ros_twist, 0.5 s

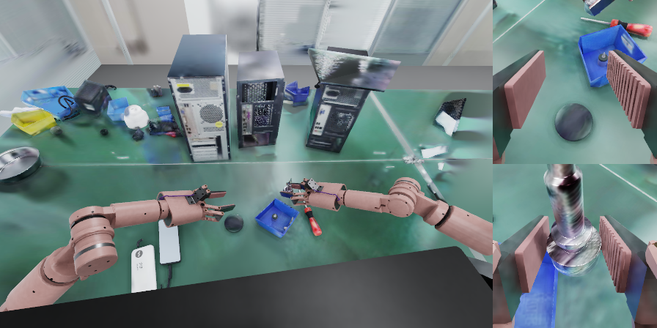R 442 -215 117, 57 59 -57, 72 -69 0, 36. L 376 2 202, 35 -74 -57, -91 -42 -1, 44. Base. Head -6 50. Camera 61 -8 756, 62 -10 -78, -13 -99 2

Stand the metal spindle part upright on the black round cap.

right_twist: {linear: {x: -0.058, y: 0.251, z: 0.007}, angular: {x: -0.01, y: -0.01, z: 0.53}}
right_gripper: {position: 0.019}
left_twist: {linear: {x: 0.000, y: 0.000, z: 0.000}, angular: {x: 0.00, y: 0.00, z: 0.00}}
left_gripper: {position: 0.045}
cmd_vel: {linear: {x: 0.000, y: 0.000}, angular: {z: 0.000}}
head: {pan: 0.00, tilt: 0.00}
